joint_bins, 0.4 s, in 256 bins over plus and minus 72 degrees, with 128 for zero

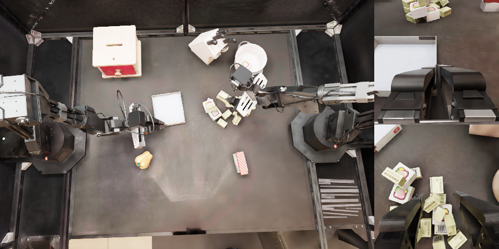R joints -18 -10 55 -53 13 67, 145 -153 71, 35 51 -79, 81 -59 -3, 42. L joints 10 14 66 4 -53 1, 54 95 27, 10 -90 -43, -99 -11 1, 1. Camera -146 15 917, 22 -1 -98, -4 -100 0

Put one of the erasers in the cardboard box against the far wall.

128 128 128 129 128 127 176 128 128 128 128 128 128 0
